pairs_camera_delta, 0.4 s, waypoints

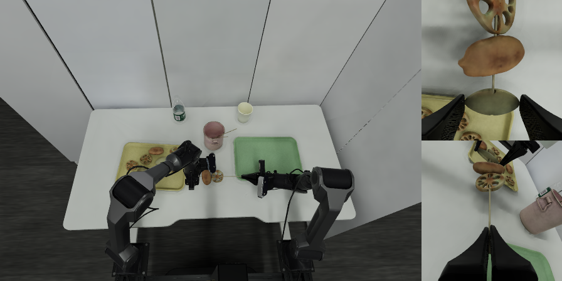R 142 151 1035, -88 -6 47, 1 -99 -11, 1. L -74 147 1029, -2 49 87, 2 87 -49, 67. Camera 1034, 2 -50 -86

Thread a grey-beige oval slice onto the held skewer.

R: position x=+0 y=+0 z=+1 rotation rx=+0.1 ry=+0.1 rz=+0.0 grip=-1 | L: position x=+36 y=-1 z=-8 rotation rx=+14.6 ry=-1.8 rz=-0.2 grip=-2
